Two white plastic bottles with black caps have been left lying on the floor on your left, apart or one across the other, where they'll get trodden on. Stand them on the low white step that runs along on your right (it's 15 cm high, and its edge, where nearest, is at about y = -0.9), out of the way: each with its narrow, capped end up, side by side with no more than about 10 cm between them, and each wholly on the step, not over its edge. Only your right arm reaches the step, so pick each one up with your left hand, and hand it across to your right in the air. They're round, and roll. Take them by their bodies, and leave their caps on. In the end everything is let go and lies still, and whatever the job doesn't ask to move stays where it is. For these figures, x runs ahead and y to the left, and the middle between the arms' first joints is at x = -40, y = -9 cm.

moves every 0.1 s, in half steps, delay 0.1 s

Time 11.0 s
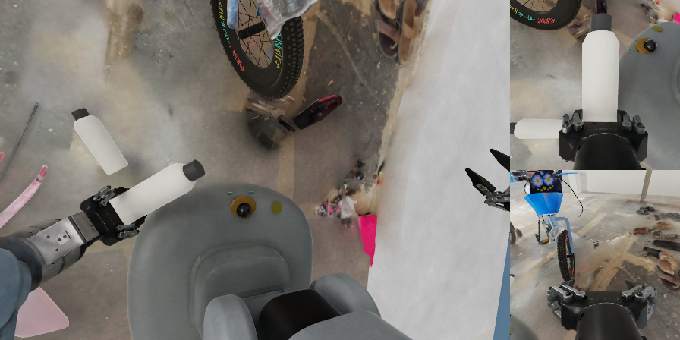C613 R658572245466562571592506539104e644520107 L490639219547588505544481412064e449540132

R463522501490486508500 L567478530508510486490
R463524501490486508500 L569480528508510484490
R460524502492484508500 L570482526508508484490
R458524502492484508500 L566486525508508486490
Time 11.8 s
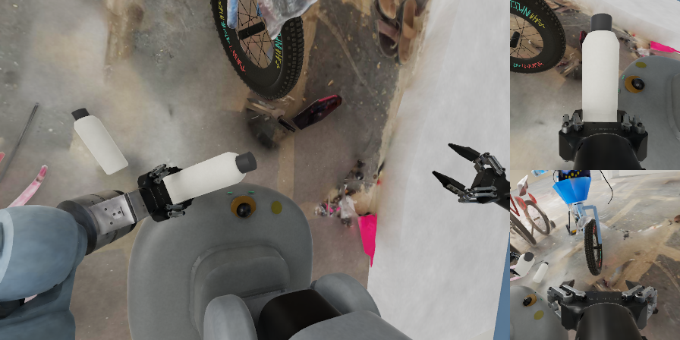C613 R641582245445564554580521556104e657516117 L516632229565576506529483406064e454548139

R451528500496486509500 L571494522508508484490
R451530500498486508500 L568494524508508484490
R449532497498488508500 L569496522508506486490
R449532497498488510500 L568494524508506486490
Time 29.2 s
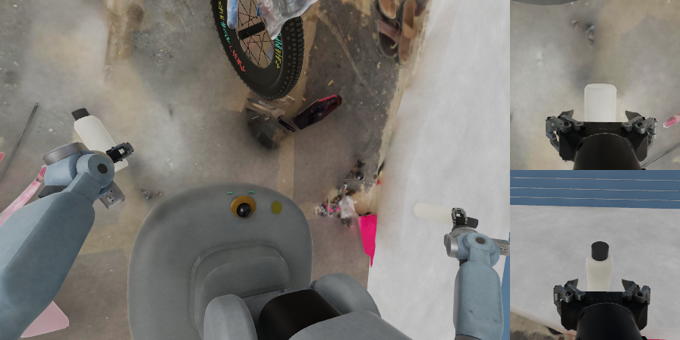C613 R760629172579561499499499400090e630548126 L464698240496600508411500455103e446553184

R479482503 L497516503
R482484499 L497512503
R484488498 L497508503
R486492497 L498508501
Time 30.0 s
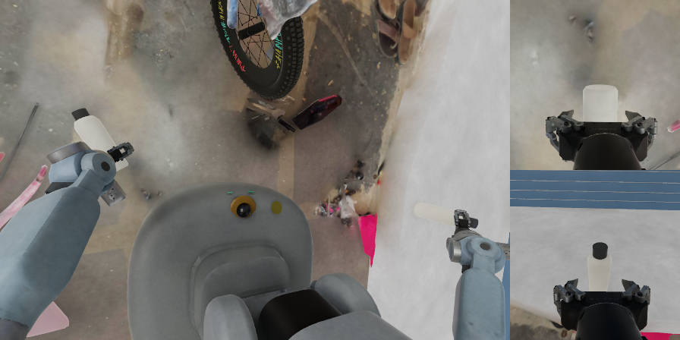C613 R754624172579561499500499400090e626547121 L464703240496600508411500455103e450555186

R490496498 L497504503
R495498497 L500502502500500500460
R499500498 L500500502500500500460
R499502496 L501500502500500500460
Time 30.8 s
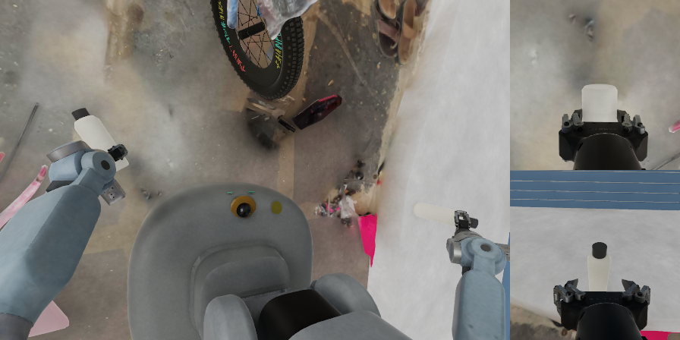C613 R752623172579561499499499400090e625547121 L463704241496600508411500455065e451555187

hold
hold
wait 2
R481490503497492503513 L504478501
R461480507495486505513 L506454501
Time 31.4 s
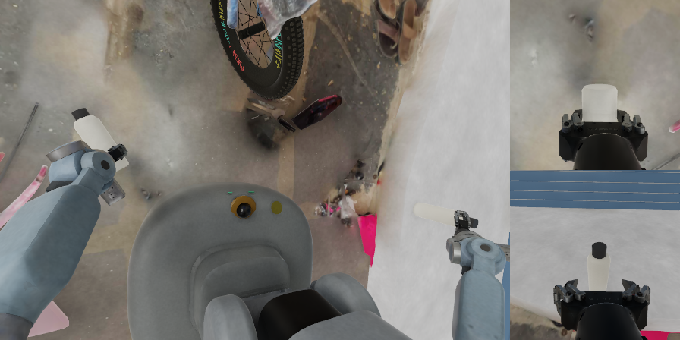C613 R752623172579561499499499400090e625547121 L463704241496600508411500455065e451555187

R451476512493482504509 L516438508502502499490
R449478520493480504500 L529432514503504497490
R458482518495484505500 L534440513503506495490
R458484520495484505500e503464466 L539444516506512493490
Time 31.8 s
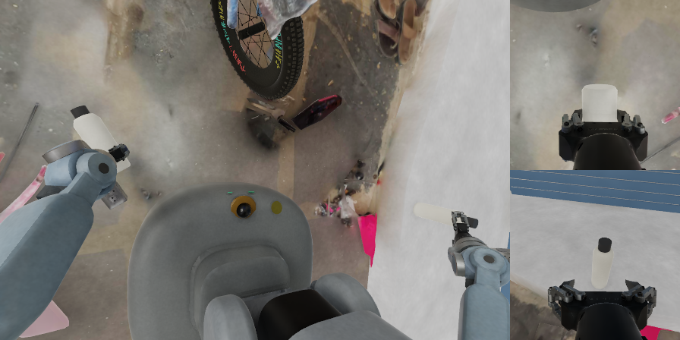C613 R743620174576565505511494401103e622541112 L467692242496600508410500456065e443551182

R453484523495482505500e506458462 L544446513508518494490
R458486518495482505500 L546452512506518491490
R455486522495480505500 L551456509507520489490
R448486524495478505500 L553456512511522490490
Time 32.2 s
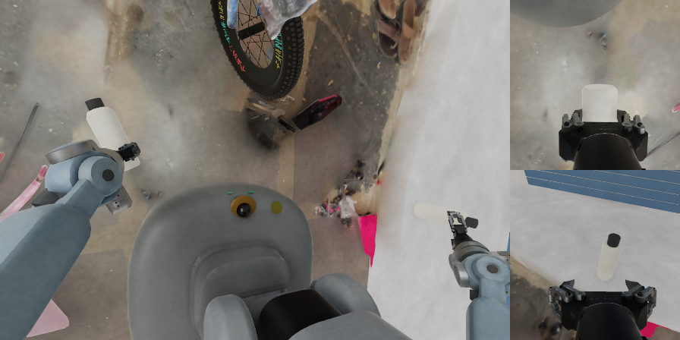C613 R734618177573568511523491403103e622534106 L475682244503599513406507466065e437546180

R455490522495482505500 L547464508508518492490
R451490522495482505500 L548468506506518491490
R441488528494476507500e514450471 L549468509508520492490
R432488530496472509500e519440468 L556466508511520490490
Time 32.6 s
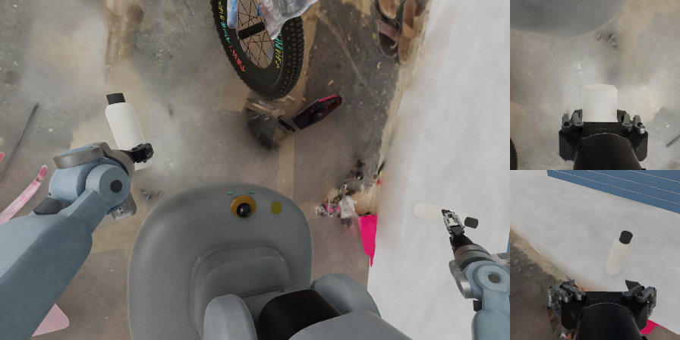C613 R724616181568571517536488407103e621528101 L484675246511598518403514480065e434543180

R432486530496470509500 L560466509511520488490
R430488532496472509500 L556470508511520490490
R432488532496472509500 L554472506511520490490
R431490534496470509500 L558470509511520488490
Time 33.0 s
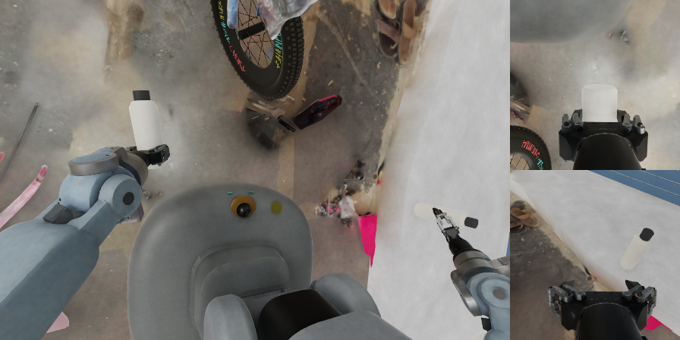C613 R711614187559576527554488416103e624517096 L495669247521595523403522495065e432542180

R432490532496468509500e531442485 L556472508511520488490
R432490532498468510500e536440489 L556472506513520489490
R432490530497470512500 L557472504513518489490
R430492530499470512500 L557474502513518489490
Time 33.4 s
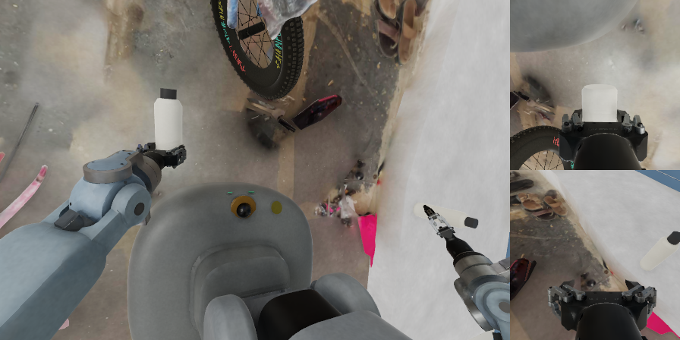C613 R699613193548580535569490428103e629508093 L505665248530591527405529509065e431541181

R430490532499468512500 L559474505513520489490
R433492528499468512500 L557474502513520489490
R432492530501468511500 L559474503513518489490e504506499
R434492531501470511500 L560476499514518487490e507508498
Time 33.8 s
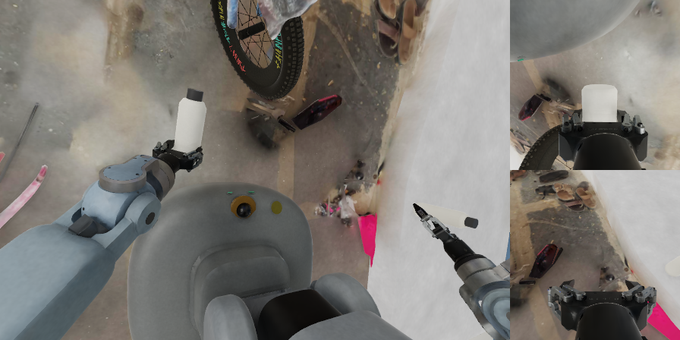C613 R683612200530584545585498447103e635498093 L518660249542585530410535527065e431541182

R430494530501470513500e545458516 L560474499512516487490
R430492532503468513500e549460519 L554478497511516488490
R429494527503468513500 L560474499514518487490
R431494528501470513500 L560474499516518487490
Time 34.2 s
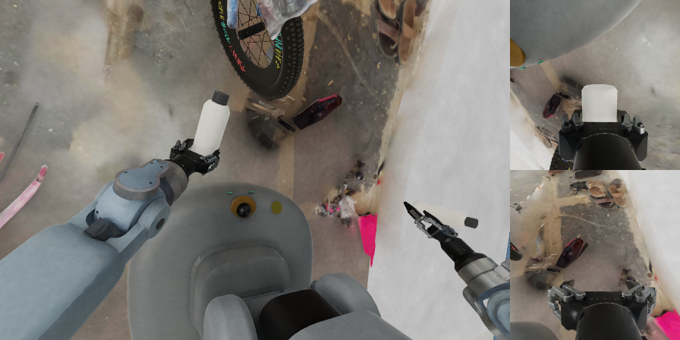C613 R669611206512585551594507466103e643491096 L530655248554578532418540541065e433542182

R432494530503470513500 L554478497516516487490
R432494530505470514500 L557478496514516487490
R433496526503470513500 L555480496514516487490
R433496526503472513500 L556476498516516487490
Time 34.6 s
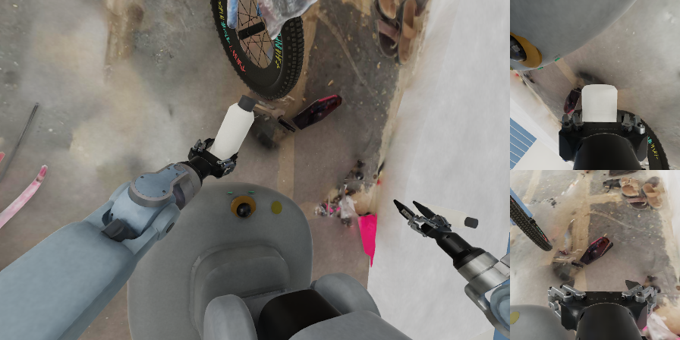C613 R655609213493584554598516487103e650488100 L542650247565569532428542555065e435544184

R435494529503472511500 L555478496513516489490
R435496529505472512500 L555476494514516487490
R434494531505474512500 L555476496516516487490
R435496529505474512500 L553478493515514489490
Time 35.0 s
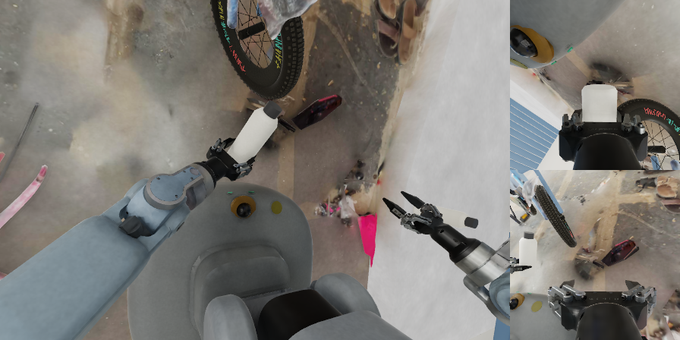C613 R641608219475581553597525507103e658488107 L553646246574559531439542567065e438546186

R432494532505474512500 L555476496514514487490
R436496531505476512500e530526537 L555474494514514487490
R434496531506476510500e527528538 L552476497515514489490
R436496531506476510500 L555474496515514489490
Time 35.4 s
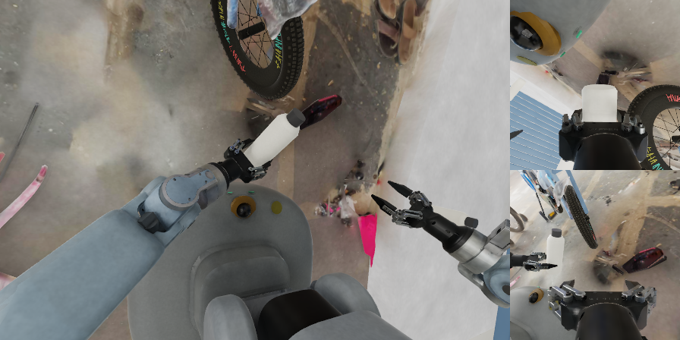C613 R627607225460576550591532524103e665492114 L564641245582549529450539577065e442549188

R433494534506476510500 L555474496515512489490
R437496535506478508500 L553474495513512489490
R436496533506478508500 L553474495513514489490
R462498519503486505500 L531484502510508494490
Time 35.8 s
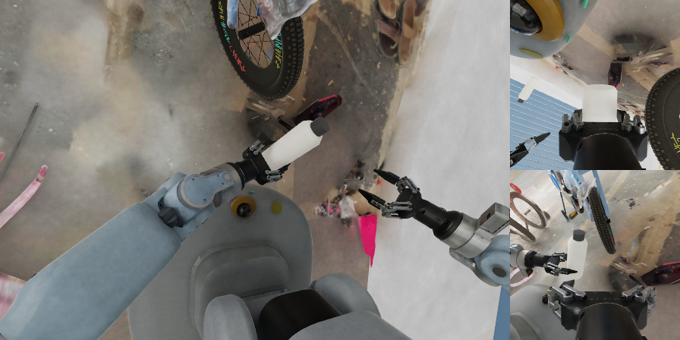C613 R614607232447571546584537540103e671497124 L576636243588539525461534585065e446552190

R468498519503490505500 L527486501508506494490
R464498520503488505500e510526527 L529484499508506494490
R461496523503488505500 L533480498508506494490
R478498515503492503500 L520488501505504495490
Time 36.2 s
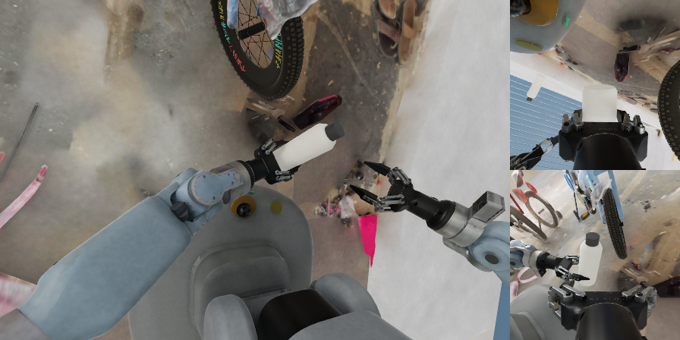C613 R606606236441568543579539547103e674501130 L582632243591534523466531589065e450554192

R482500512501492502500 L515492500505504497490
R484502513501492502500 L514492502505504497490
R484498514502494500500 L516488502505504497490
R487500509502496500500 L514490503505502497490
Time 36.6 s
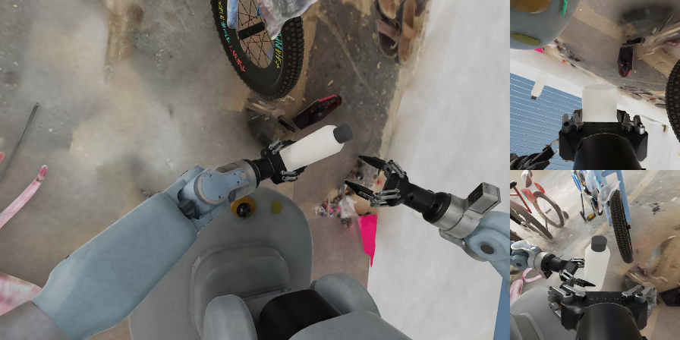C613 R602606239438567541576539552103e675504134 L586631243593531521469529591065e451555193

R488498507 L510492502
R490500508501496502500 L508494500502502499490
R490500508 L508494500502504499490
R492500508502496500500 L510494502
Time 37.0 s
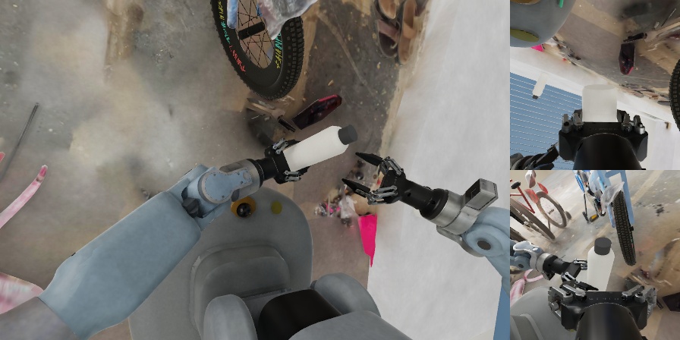C613 R600606240436566540575540554103e675506136 L588629243593530521471527592065e453555193

R492500506 L510494502503502497490
R495500503 L506496501
hold
hold
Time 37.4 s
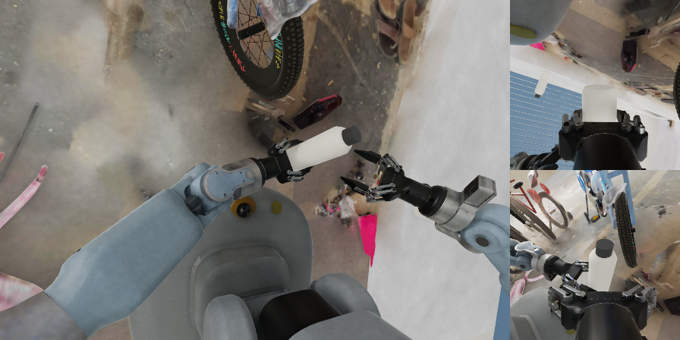C613 R599606242436565540574539555103e675508137 L589629243594528520472527592065e454556194

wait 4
R489510512498500501500
R476520523495502503500
R471526532497504503500
R473526532497504503500
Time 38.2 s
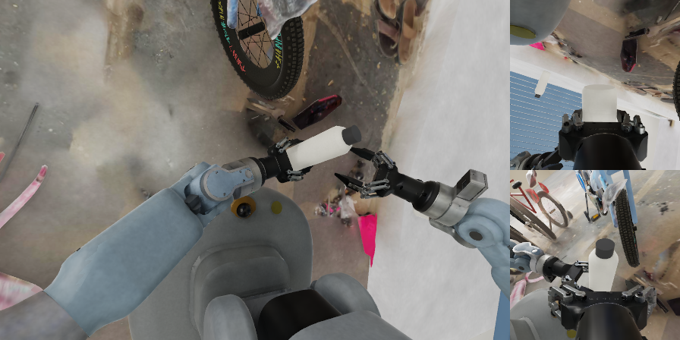C613 R595609244435565539574542553103e673513139 L589628244594528520473526592065e454555194

R478524527498504501500
R491514518
R491510512
R490512514498502500500
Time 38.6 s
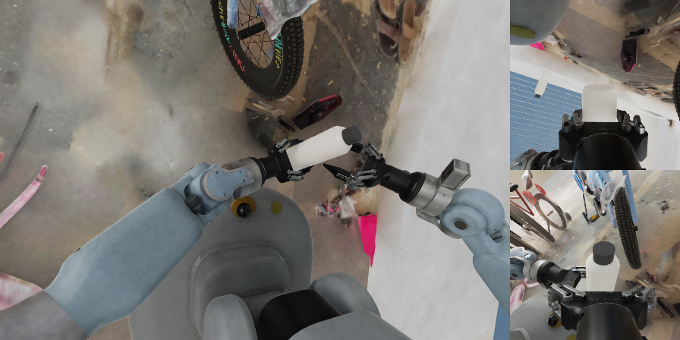C613 R591612248435565539574543552103e670520141 L589628244594528520473526592065e454555194

R488510515
R493508513e504506517
R493508511e508500518
R496508507
